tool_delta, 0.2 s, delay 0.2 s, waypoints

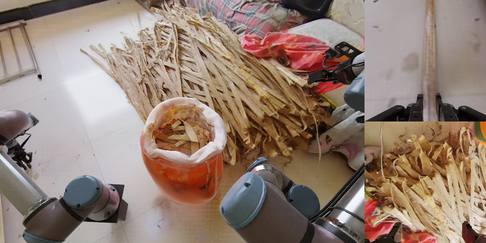R 516 521 506, 2 86 51, -100 1 1, 88. L -957 1246 425, 18 88 -44, -89 -4 -45, 21. Camera 1265, 2 85 53, 100 -2 0

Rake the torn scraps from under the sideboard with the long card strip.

L500498502505499490479
